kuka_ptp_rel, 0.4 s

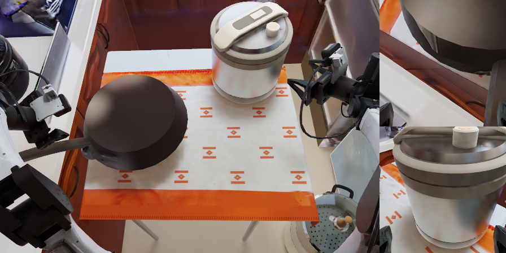R joints -16 107 76 2 -57 -24, 504 -226 226, 69 68 -27, 70 -72 -2, 89. L joints 38 116 114 -76 28 97, 384 431 201, 43 -25 -87, -82 -51 -26, 88. Camera -1 19 852, 49 7 -87, 2 -100 -7

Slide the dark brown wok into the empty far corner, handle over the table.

R: PTP_REL {A1 -0.75, A2 -6.20, A3 -6.46, A4 1.51, A5 3.05, A6 1.68}
R: GRIP(88.2)
L: PTP_REL {A1 1.89, A2 -0.76, A3 -0.32, A4 -3.70, A5 -2.90, A6 5.09}
L: GRIP(87.9)
